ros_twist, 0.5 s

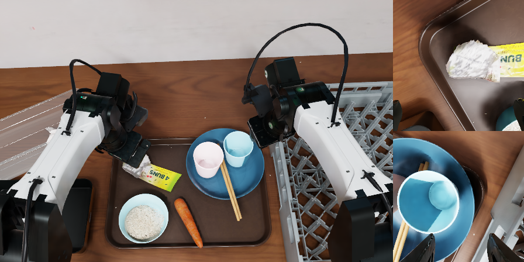R 400 -159 152, 26 18 -95, 40 -91 -7, 41. L 388 170 127, 19 -1 -98, -47 -88 -8, 90. Camera 2 -7 879, 50 0 -87, -4 -100 -2

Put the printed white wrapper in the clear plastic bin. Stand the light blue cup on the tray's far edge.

right_twist: {linear: {x: 0.023, y: 0.023, z: -0.075}, angular: {x: 0.02, y: -0.02, z: 0.00}}
right_gripper: {position: 0.040}
left_twist: {linear: {x: 0.005, y: -0.021, z: -0.099}, angular: {x: 0.05, y: 0.01, z: 0.01}}
left_gripper: {position: 0.090}
